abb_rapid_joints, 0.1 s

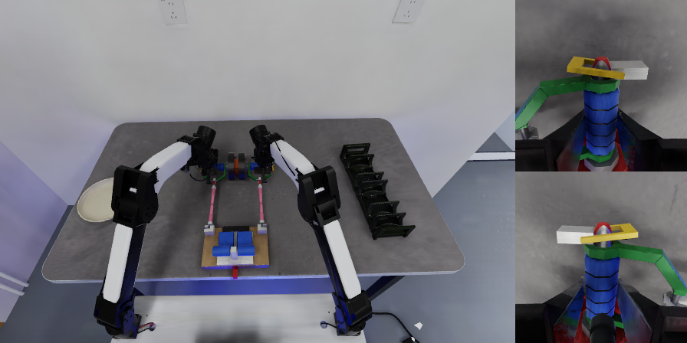R joints 26 140 124 -47 3 111, 539 -69 60, 42 12 -90, -90 -1 -43, 29. L joints -20 136 115 -42 -2 -109, 538 108 58, 43 -13 -89, 90 2 43, 28. Camera -126 -53 815, 64 -1 -76, -1 -100 0
T_ROB_R: MoveAbsJ [25.7,139.8,124.2,-47.1,3.4,110.5], vmax, fine, tool0;
T_ROB_R: g_MoveTo 28.6;
T_ROB_L: MoveAbsJ [-19.8,135.8,115.4,-42.0,-1.9,-108.9], vmax, fine, tool0;
T_ROB_L: g_MoveTo 28.3;

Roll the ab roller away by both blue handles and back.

T_ROB_R: MoveAbsJ [26.3,137.7,120.2,-45.6,3.9,110.9], vmax, fine, tool0;
T_ROB_R: g_MoveTo 0.3;
T_ROB_L: MoveAbsJ [-20.2,133.9,111.4,-40.3,-2.1,-109.4], vmax, fine, tool0;
T_ROB_L: g_MoveTo 0.1;
